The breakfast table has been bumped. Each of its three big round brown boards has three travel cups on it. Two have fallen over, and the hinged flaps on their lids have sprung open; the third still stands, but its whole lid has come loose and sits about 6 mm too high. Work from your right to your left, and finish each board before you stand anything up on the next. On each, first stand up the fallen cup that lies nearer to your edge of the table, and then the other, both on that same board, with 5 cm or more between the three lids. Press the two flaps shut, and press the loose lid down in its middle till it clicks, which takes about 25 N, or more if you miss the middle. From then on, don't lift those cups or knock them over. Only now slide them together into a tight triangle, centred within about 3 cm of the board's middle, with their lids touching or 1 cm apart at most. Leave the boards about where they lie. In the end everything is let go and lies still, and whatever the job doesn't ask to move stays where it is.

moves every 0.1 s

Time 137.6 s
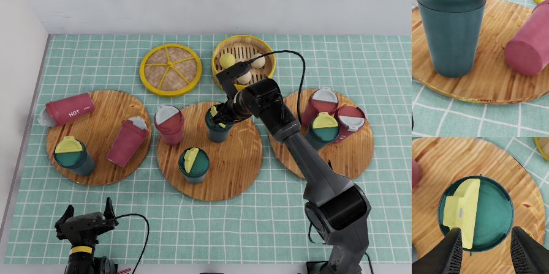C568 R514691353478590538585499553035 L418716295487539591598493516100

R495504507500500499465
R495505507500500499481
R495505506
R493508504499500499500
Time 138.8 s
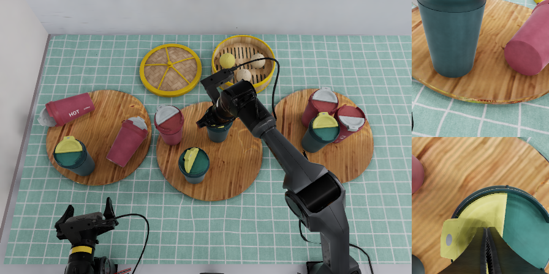C568 R506704355481593531586501552000 L418716295487539591598493516100

R497510499499499497500
R499510497498499497500
R500511497498499497500
R500511497498499497500
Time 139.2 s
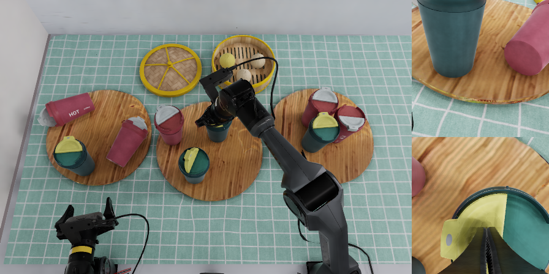C568 R505704355481593531586501552000 L418716295487539591598493516100

R500511497499499497500
R500500497500499498500
R500490497502499500500
R499476484502498501500
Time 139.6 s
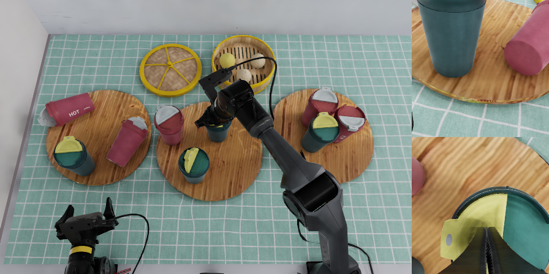C568 R505704355482593531585500552000 L418716295487539591598493516100

R497462471502497502500
R496461459502494502500
R495464456503493503500
R496471456502492502500
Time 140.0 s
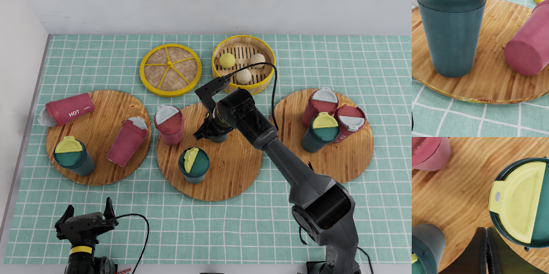C568 R503697344480594529582500557000 L418716295487539591598493516100

R497478469502494502500
R495478470503492503500
R493478466504490504500
R493478465504489504500
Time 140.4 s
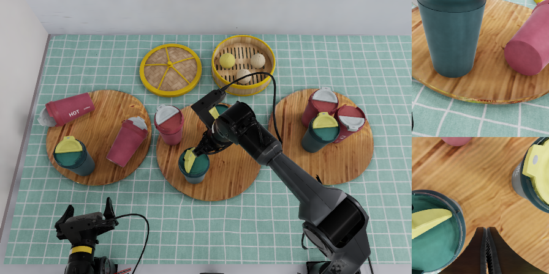C568 R502694331479594526577500564000 L418716295487539591598493516100

R492477469505489504500
R491481475504491504500
R491485480503493504500
R492488484503494504500
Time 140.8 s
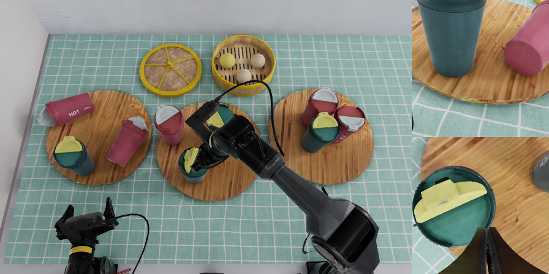C568 R499693323477594525571499571000 L418716295487539591598493516100

R493488487503495504500
R493487489503496505500
R494486491503496505500
R494486491504496505500
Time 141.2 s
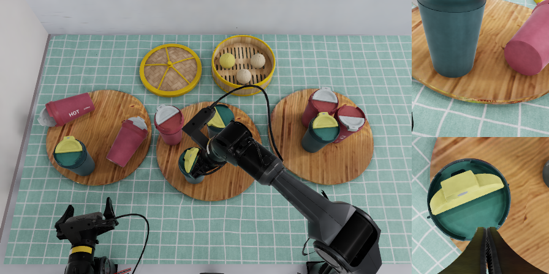C568 R498693319476594524568499573000 L418716295487539591598493516100

R494487491503496504500
R494487491503496504500
R496487495503497504500
R498487497503498504500
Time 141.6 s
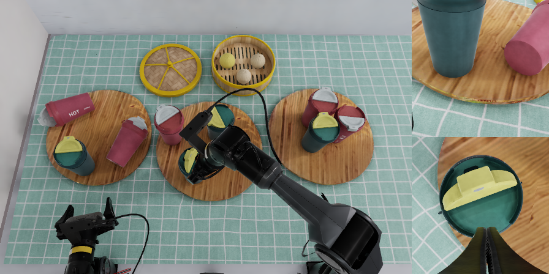C568 R497694317475594523566499575000 L418716295487539591598493516100

R498486499503499505500
R498486499503499505500
R498485500503499505500
R498485499503499504500
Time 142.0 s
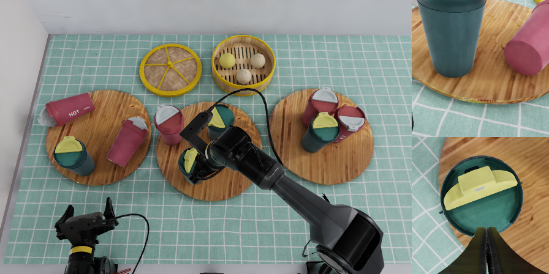C568 R496692317474594524566499575000 L418716295487539591598493516100

R498488500503499504500
R498492500502500503500
R499497500
hold
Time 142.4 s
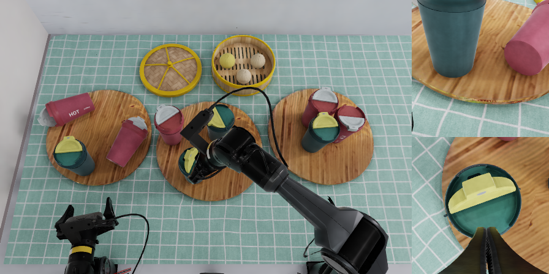C568 R496690317471592526565499576000 L418716295487539591598493516100

hold
hold
hold
hold
R497502503 L500500500500500500460
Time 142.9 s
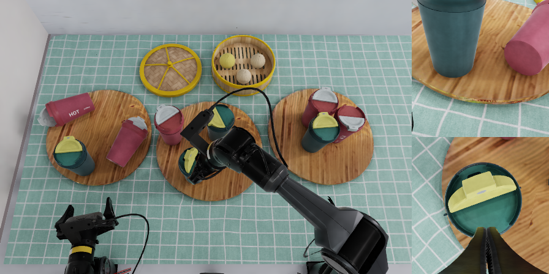C568 R496690317471592526565499576000 L418716295487539591598493516093

R494504506 L500500500500500500460
R487511511499500499500 L500500500500500500460
R481518515498500498500 L500500500500500500460
R478525514497500496500 L500500500500500500460
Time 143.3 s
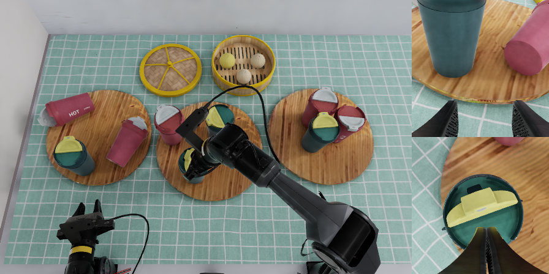C568 R493692319471592525565500576000 L418716295487539591598493516037

R479529511496500495500 L500500500500500500464
R481530508497500496500 L500500500500500500480
R484530507498500498500
R488526506
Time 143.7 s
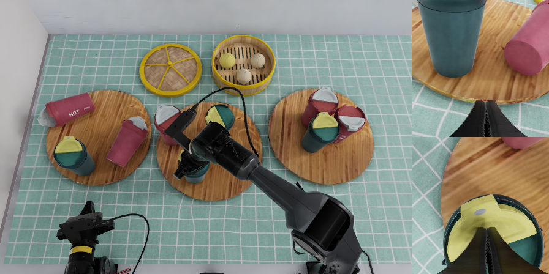C568 R487702322474594522564500576000 L418716295487539591598493516000

R491521506
R496515504
R499512501
R500511500
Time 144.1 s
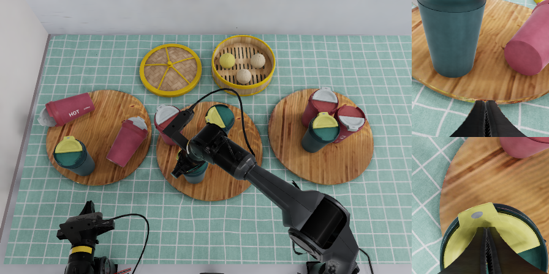C568 R485704324473593523565500576000 L418716295487539591598493516000

R500511500499501497500
R501511499498501497500 L503494500497502500500
R501511499498500497500 L505487501495503500500
R501504500 L509475505490506499500
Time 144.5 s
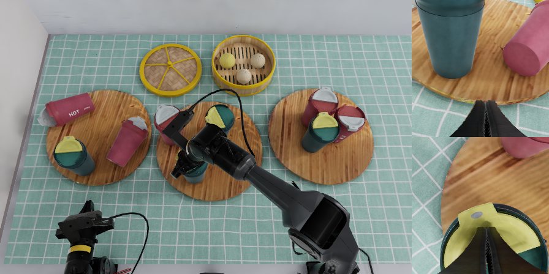C568 R485704324472593523565500576000 L419714295489542590599494515000

R501497500 L514467509487509499500
R502494499 L514468510487509498500
R515483501499504499500 L518465518485510498500
R527471504500507501500 L522463526481512498500
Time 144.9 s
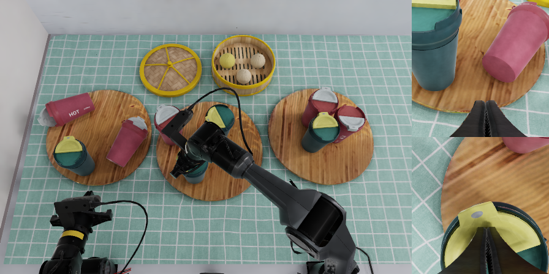C568 R486703323475595521566500575000 L424702300499556583600494506000

R538471505501510502500 L524467531482512499500
R545474506502511503500 L523475532484510500500
R547480505502512503500 L521482531485509501500
R531485505502508503500 L513490520489505501500
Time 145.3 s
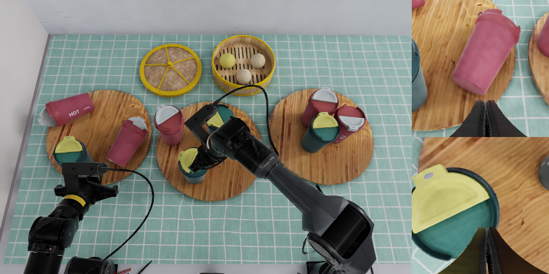C568 R500698324477594524574501568000 L431692311508569572600494495000

R529486504502508504500 L515493520490506501500
R533487503503509504500 L519495524489507502500
R540487503503511504500 L524494531487509502500
R529486503503508504500 L519495523490507501500
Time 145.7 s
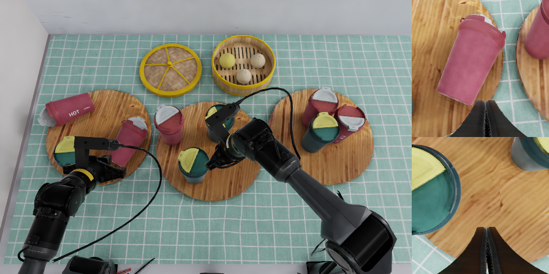C568 R511697325479594526580501560000 L437690320511577562599495489000

R530487502503508504500 L520498522491507502500
R533488500504510505500 L524501524490508503500
R540488499504511505500 L529500529489509503500
R529488500504509505500 L521501521492507502500
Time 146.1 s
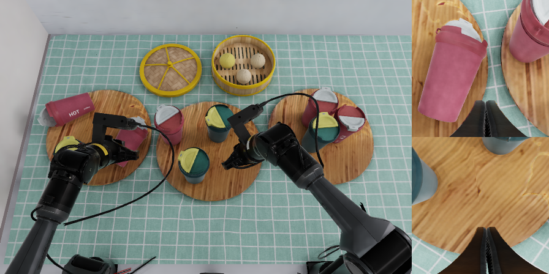C568 R522696324480593530585502552000 L445690329513584553598496482000

R529489500504509505500 L521502520493507503500
R533489499505510505500 L525503522492508503500
R539490498506512504500 L531503527491510503500
R529489499505509504500 L523503519493508503500
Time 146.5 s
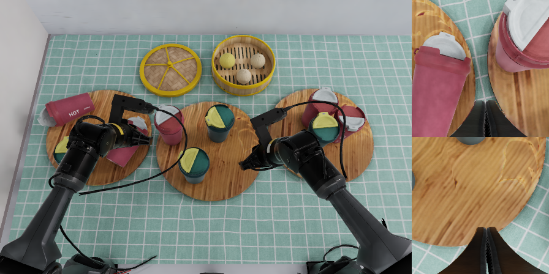C568 R533695323480592535590503542000 L453691337514588545597498474000

R529489498506509504500 L524502518494508503500
R534489497507510503500 L528501519495508503500
R539490495507512503500 L533501524495509503500
R529490497506509503500 L524502517495507502500
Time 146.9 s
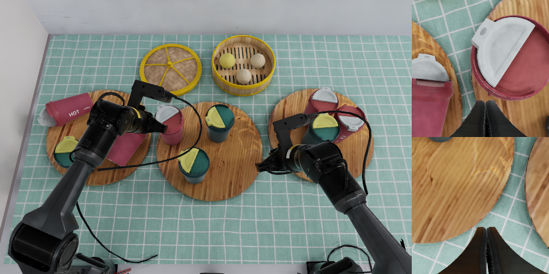C568 R544695321483590541595503532000 L462691345515590540594499466000

R531490496507510503500 L522501514496507502500
R535489494509511502500 L523500514497507502500
R540488492510513502500 L528498516497508502500
R542487491511513501500 L520499510497506501500
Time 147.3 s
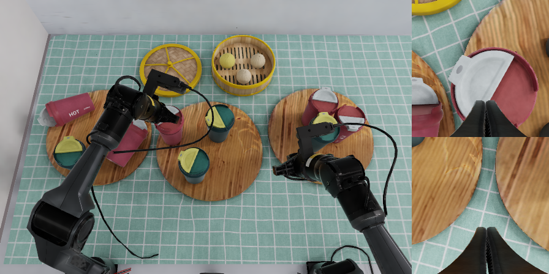C568 R555694318487587548598504520000 L469691351516592537592500460000

R543487490511514500500 L511500502498503501500
R541488490511513499500 L504501497
R539488488511513497500 L503500496
R537488488510512496500 L502500497
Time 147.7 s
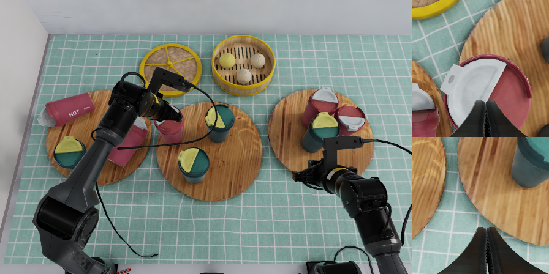C568 R566692314494583556600502507000 L471691352516592536591500459000

R533488488509510496500 L502500497
R528489490508509497500 L501500497
R522490492508507497500
R518490493507505497500
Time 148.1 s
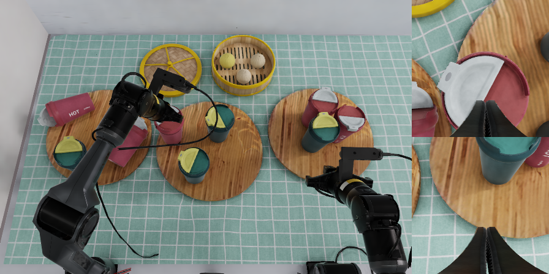C568 R575690310504579562600500495000 L471692351516592535591500458000

R516491494506504496500
R514491495505504496500
R512492495505503497500
R512492495505504497500
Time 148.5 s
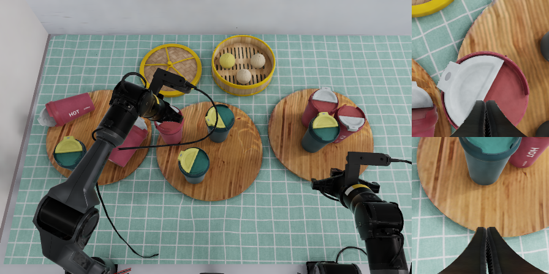C568 R579690308508577563600497491000 L471692351516592535591500458000

R511492495505504497500
R510492496505503498500
R508492497504502498500
R505493499504501498500
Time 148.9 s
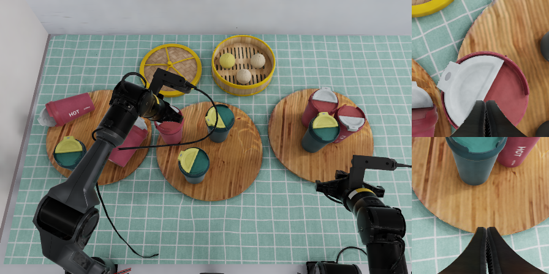C568 R582689307511576564599496488000 L471692351516592535591500458000

R502493500503500499500
R502493500503500499500
R502493500503500499500
R502493500503500499500
R501494500
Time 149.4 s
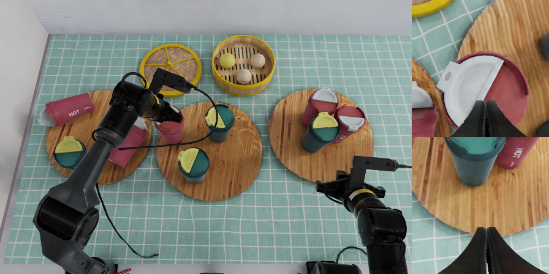C568 R582689306512575565599496487000 L471692351516592535591500458000

R501495501
R500497501
R500498501
R500498501
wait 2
L501502501499500500500
L501505502498500500500
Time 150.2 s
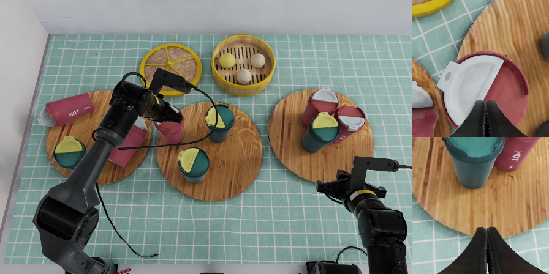C568 R582688306512574566599495488000 L471692351516592535591500458000

L502510503496500501500
L503516505495501502500
L504520506493500502500
L504522506493500503500
